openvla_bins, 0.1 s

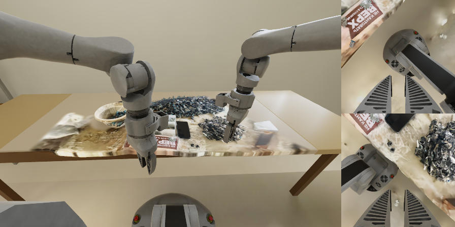R 272 115 649, 0 84 55, 71 -38 59, 34. L -85 197 503, -1 84 55, 71 39 -59, 34. Base. Camera 598, 0 -84 -55

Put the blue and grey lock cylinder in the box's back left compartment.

128 128 128 128 128 128 75 128 128 128 128 128 128 74 132 129 128
